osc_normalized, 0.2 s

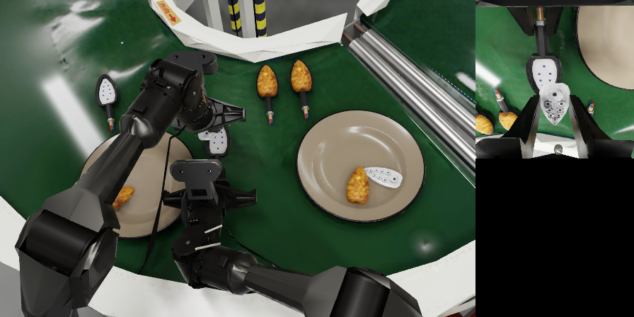R 380 129 46, 87 -1 -50, 1 100 0, 14. L 448 145 99, 29 -2 -96, 1 100 -2, 32. Camera -12 -6 856, 46 10 -88, 4 -99 -10

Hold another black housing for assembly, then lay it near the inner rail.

[0.000, 0.000, 0.000, 0.000, 0.000, 0.000, 1.00, -0.014, -0.057, -0.084, 0.014, 0.020, 0.002, 0.51]
